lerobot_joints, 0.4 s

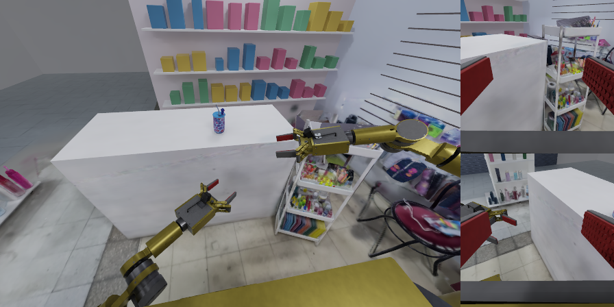R joints -69 21 -117 115 -57 42 -58, 461 -243 1255, 36 87 -34, 92 -38 0, 83. L joints -75 -94 153 -115 29 26 -13, 436 -66 1090, 64 -76 -7, -77 -64 1, 83. Torso joints 321. Base. Head -10 42. Camera 60 -10 1590, 75 -13 -65, -16 -99 2
{"right_j1.pos": -68.8, "right_j2.pos": 21.1, "right_j3.pos": -117.0, "right_j4.pos": 115.5, "right_j5.pos": -56.8, "right_j6.pos": 41.6, "right_j7.pos": -57.6, "right_grip.pos": 100, "left_j1.pos": -75.4, "left_j2.pos": -94.5, "left_j3.pos": 152.6, "left_j4.pos": -114.7, "left_j5.pos": 29.3, "left_j6.pos": 25.9, "left_j7.pos": -13.0, "left_grip.pos": 100, "t1.pos": 321.1, "forward.pos": 0.0, "left.pos": 0.0, "turn_left.pos": 0.0, "pan.pos": -9.9, "tilt.pos": 41.8}

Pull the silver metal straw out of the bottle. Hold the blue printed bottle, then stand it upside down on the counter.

{"right_j1.pos": -68.8, "right_j2.pos": 21.1, "right_j3.pos": -117.0, "right_j4.pos": 115.5, "right_j5.pos": -56.8, "right_j6.pos": 41.6, "right_j7.pos": -57.6, "right_grip.pos": 100, "left_j1.pos": -75.4, "left_j2.pos": -94.5, "left_j3.pos": 152.6, "left_j4.pos": -114.7, "left_j5.pos": 29.3, "left_j6.pos": 25.9, "left_j7.pos": -13.0, "left_grip.pos": 100, "t1.pos": 321.1, "forward.pos": 19.6, "left.pos": 2.7, "turn_left.pos": 0.0, "pan.pos": -9.9, "tilt.pos": 41.7}
